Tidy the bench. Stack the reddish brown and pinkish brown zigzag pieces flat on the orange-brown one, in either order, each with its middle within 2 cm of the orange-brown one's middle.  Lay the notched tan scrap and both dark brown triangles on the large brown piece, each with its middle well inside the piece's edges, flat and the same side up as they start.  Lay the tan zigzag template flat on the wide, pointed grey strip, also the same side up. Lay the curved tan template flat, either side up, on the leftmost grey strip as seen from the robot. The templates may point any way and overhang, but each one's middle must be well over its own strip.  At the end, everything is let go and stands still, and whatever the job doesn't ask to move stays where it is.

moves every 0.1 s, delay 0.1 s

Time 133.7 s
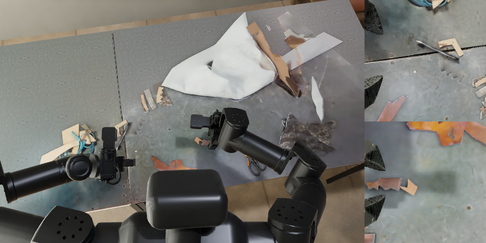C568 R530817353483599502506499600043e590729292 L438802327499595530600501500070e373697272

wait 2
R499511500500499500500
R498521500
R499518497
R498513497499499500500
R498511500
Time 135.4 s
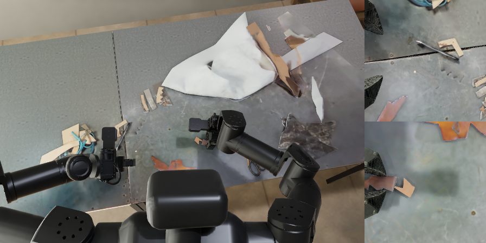C568 R529825353483598502504499600024e586731292 L438802327499595530600501500070e373697272

R502485501
R504481505
R504487505
R502494503
hold
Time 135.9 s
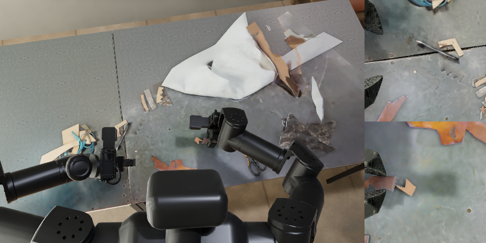C568 R529820354483599501503500600024e588729293 L438802327499595530600501500070e373697272

hold
hold
hold
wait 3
R507498511
R514496521
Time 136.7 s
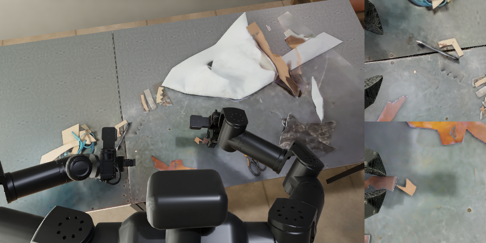C568 R530820354483599501503500600024e588728293 L438802327499595530600501500070e373697272

R521495531
R521496533
R517497528
R516499527
R516501527
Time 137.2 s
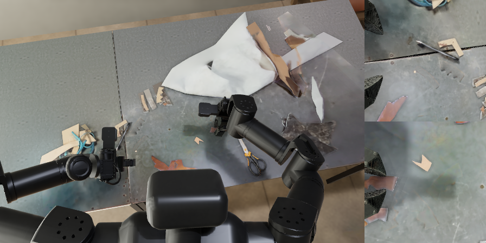C568 R539818367483599501504500600024e587725298 L438802327499595530600501500070e373697272

R517502527
R509500517
R506502513
R505505513
R507505513
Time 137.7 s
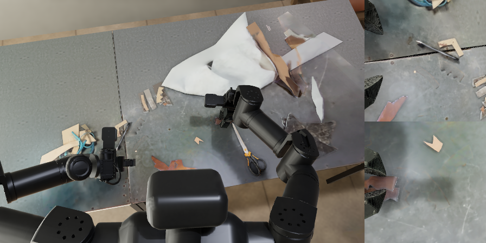C568 R545820377483599501504500600024e583723302 L438802327499595530600501500070e373697272

R505504511
R503504508
R501502504
R500504502
R500506502
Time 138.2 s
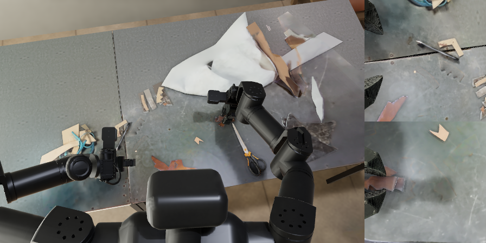C568 R548821381483599501504500600024e578722305 L438802327499595530600501500070e373697272

R500508502
R500507503
R499505502
R499503501500500500514
R498502500500500500512
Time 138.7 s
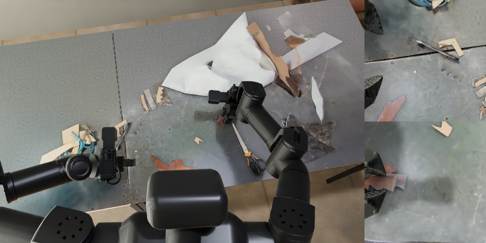C568 R548824382483599501504500600024e575722306 L438802327499595530600501500070e373697272

R498501500500500500511
R498501500500499500505
hold
hold
hold
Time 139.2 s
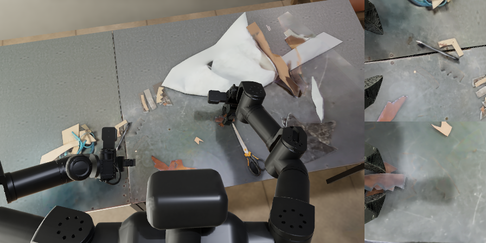C568 R548824382483598501504500600035e575722306 L438802327499595530600501500070e373697272

hold
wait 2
R497491497501503500500
R494483494501505500500
R486481486500510501508
R481483479500514501508
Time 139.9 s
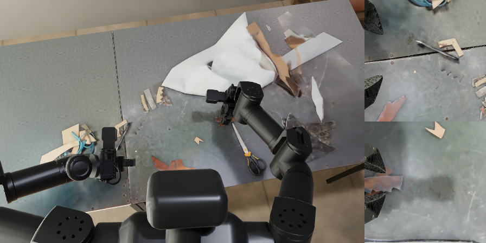C568 R546820381484599503510499599036e579722304 L438802327499595530600501500070e373697272

R481490482500509502507
R480494480500510502500
R480494478500515501500
R477495479499510502500
R475498479499510502500
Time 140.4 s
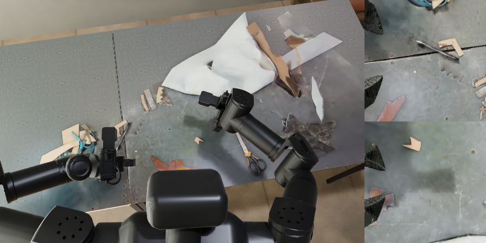C568 R537815371484598507532499595044e582727299 L438802327499595530600501500070e373697272

R475498477500514501500
R474499478500510502500
R477501481500508502500
R484502485500510501500
R481502484500508502500
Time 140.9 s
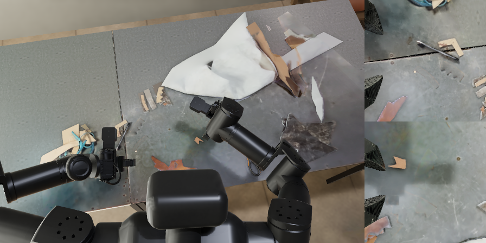C568 R528814363485598511549498587044e578733294 L438802327499595530600501500070e373697272

R484502487500507502500
R489502490499505501500
R491503493499504501500
R493504495500503501500
R494505494500503501500
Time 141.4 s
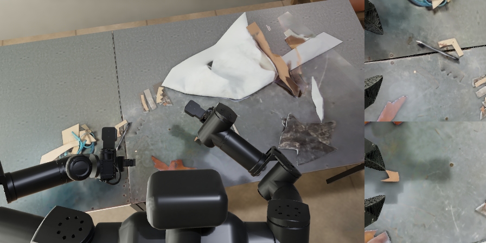C568 R522815358484598512557499582044e572738291 L438802327499595530600501500070e373697272

R495505494500503500500
R494504495500503500500
R494504495499503501500
R497502496
R500501498
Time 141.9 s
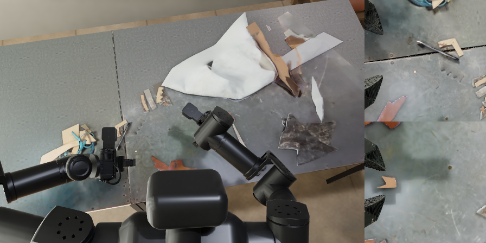C568 R519817356484598513561499579044e569740289 L438802327499595530600501500070e373697272

hold
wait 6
R500511501
R499521502500501500500
R499518499
R498512498
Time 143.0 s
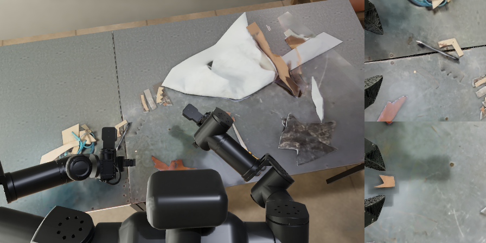C568 R519821356485598513562499578044e567741287 L438802327499595530600501500070e373697272

R498511501
R499510500
R499507500
R499503501501500500460
R499501500501500500460
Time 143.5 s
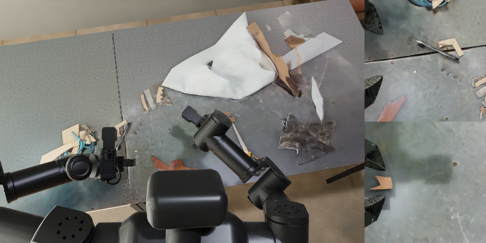C568 R519826356485598513562499578039e565742286 L438802327499595530600501500070e373697272

R498500499500500500466
R500502498499500500480
R500502498499500500480
R500502498499500500480
R500497498
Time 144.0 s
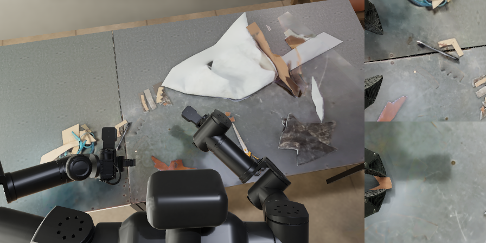C568 R519825357485598514563499578021e565742286 L438802327499595530600501500070e373697272

R500491498
R499484497
R499480499
R499487500
R500495502
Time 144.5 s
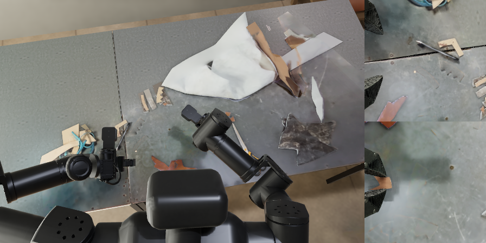C568 R518820355484598513563500578021e567742287 L438802327499595530600501500070e373697272

hold
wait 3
R498498487500496500490
R494496474500492500490
R492498464500491500490
R492500462500493500490
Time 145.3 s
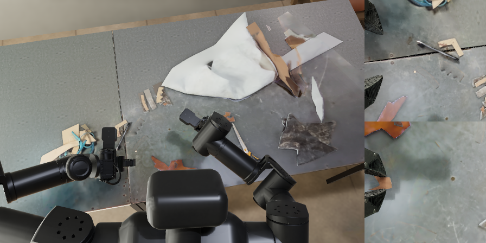C568 R517818350483598513557499582021e569743284 L438802327499595530600501500070e373697272

R491502462499494500490
R486506457498498501490
R488505460499502500490
R485508458498503501490
R488506472498502502490
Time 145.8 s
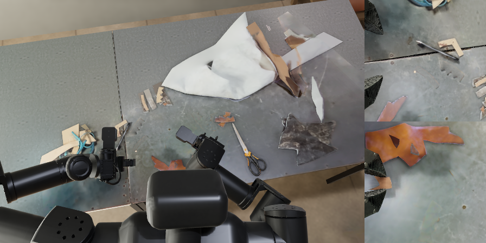C568 R514818333485598513554497584021e566750269 L438802327499595530600501500070e373697272

R492505479499503502490
R496505484500505501490
R493507480499505501490
R494505484499505500490
R495504487499504501490
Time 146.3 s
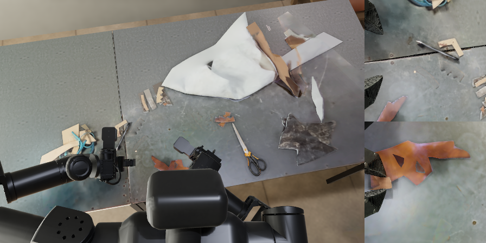C568 R511821324485598514559498581021e560753257 L438802327499595530600501500070e373697272

R496504491
R498504495
R497505496500502500490e486501485
R498503497e490501490 Le500500499
R497505493
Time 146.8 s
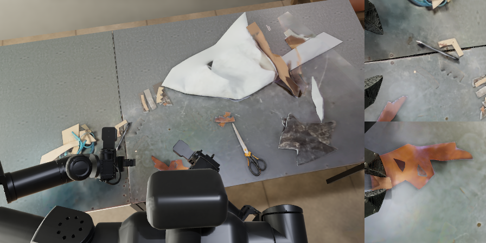C568 R510822321485598514562498578021e556754252 L438802327499595530600501500070e373697272

R500503498e501500499 Le500500500
R499504497500501500490
R500502498e500500498 Le500500500
R498503496
R499502499500501501516
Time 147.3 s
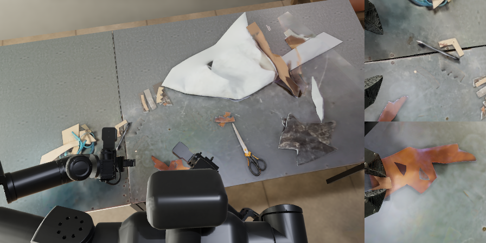C568 R510824319485598514563499577021e555754250 L438802326499595530600501500070e373697272

R499502499500501501516
R499500500500501500513
R498500499500500500506
hold
hold
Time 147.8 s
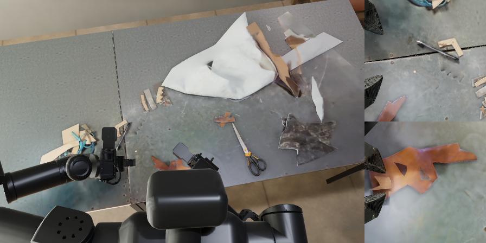C568 R510825319485598514564499577035e554754249 L438802327499595530600501500070e373697272

hold
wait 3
R502490500
R504480500
R516470504501499500535
R524467500500500500535
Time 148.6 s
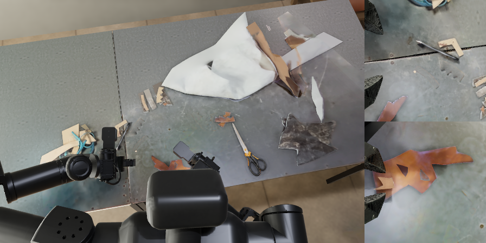C568 R511819319484598513564500577039e556754250 L438802327499595530600501500070e373697272

R532474501501501499527e516500493
R531484501501501499510
R527490498
R523491499e500500483
R515494500e489501480
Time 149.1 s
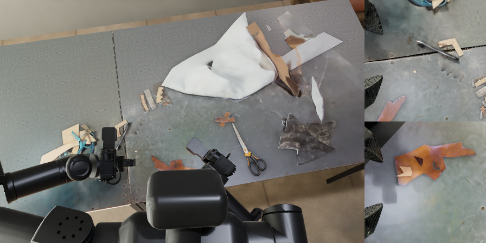C568 R523808319485598514563499577070e563754248 L438802327499595530600501500070e373697272

R509498496
R510498498
R512498500
R511498500e496500491
R509498499e494500490
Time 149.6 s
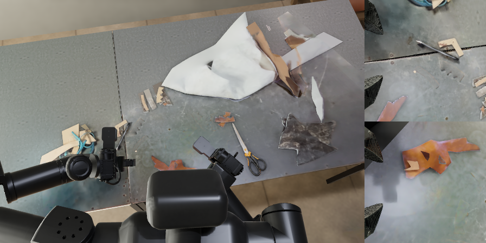C568 R528807319485598514564499577070e562754243 L438802327499595530600501500070e373697272

R507499498
R508499499
R509498500
R506499500
R503500500
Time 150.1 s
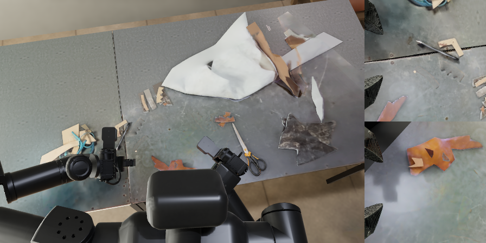C568 R531806318485598514564499577070e562754240 L438802327499595530600501500070e373697272

hold
hold
hold
hold
hold
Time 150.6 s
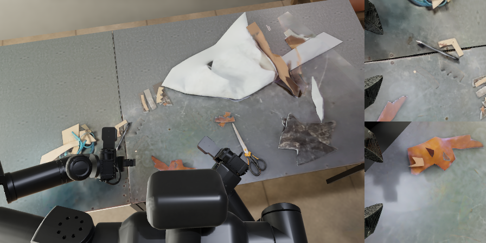C568 R532806318485598514564499577070e563754240 L438802327499595530600501500070e373697272

hold
hold
hold
hold
hold
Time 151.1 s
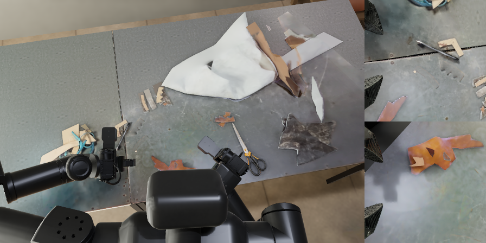C568 R532806318485598514564499577070e563754240 L438802327499595530600501500070e373697272

hold
hold
hold
